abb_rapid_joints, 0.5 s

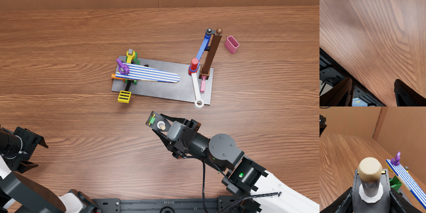R joints 49 54 22 23 -7 -19, 214 22 229, 56 81 -15, 81 -50 31, 40. L joints 45 86 65 -82 9 -18, 157 372 132, -5 -27 -96, 90 -43 7, 50. Camera 27 32 912, 33 -1 -95, -2 -100 0
T_ROB_R: MoveAbsJ [49.3,54.3,22.1,23.3,-7.0,-19.1], vmax, fine, tool0;
T_ROB_R: g_MoveTo 39.9;
T_ROB_L: MoveAbsJ [44.8,85.8,65.4,-82.5,8.5,-18.1], vmax, fine, tool0;
T_ROB_L: g_MoveTo 50.1;

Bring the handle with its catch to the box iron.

T_ROB_R: MoveAbsJ [51.6,38.2,24.1,-1.8,2.9,-7.8], vmax, fine, tool0;
T_ROB_R: g_MoveTo 0.0;
T_ROB_L: MoveAbsJ [56.6,106.9,78.6,-85.7,0.7,-2.9], vmax, fine, tool0;
T_ROB_L: g_MoveTo 50.7;
